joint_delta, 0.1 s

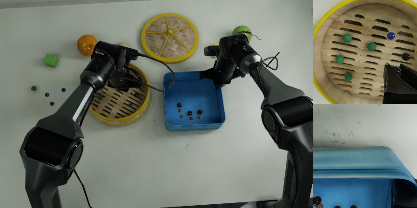R joints 13 131 -101 1 70 14, 423 -196 26, -8 0 -100, -2 -100 1, 3. L joints -23 120 -100 0 69 0, 409 124 86, 6 -3 -100, -39 -92 0, 15. Camera 56 34 855, 35 -1 -94, -7 -100 -1

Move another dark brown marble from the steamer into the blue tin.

R500500500500500500497 L498490485503525498494
